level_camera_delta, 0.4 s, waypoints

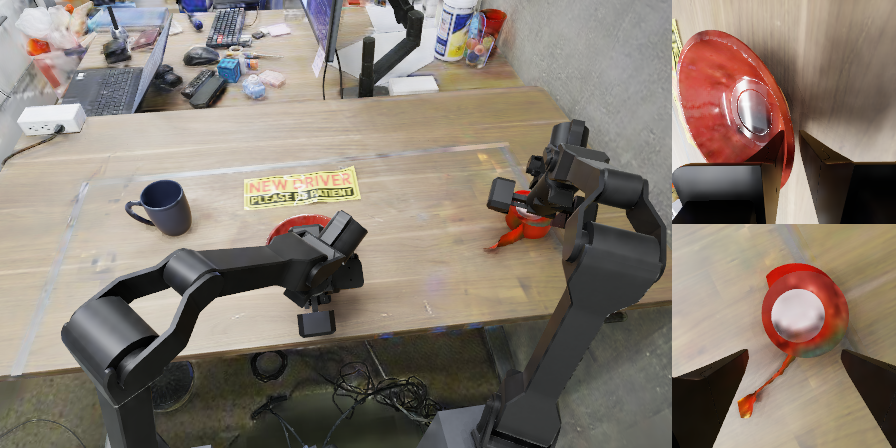R 397 658 575, 14 91 38, 94 0 -35, 86. L -44 685 435, -6 87 49, 13 49 -86, 13. Camera 723, 0 76 64, 100 0 0

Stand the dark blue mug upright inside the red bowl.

R501500500500500500499 L501492496501500500521
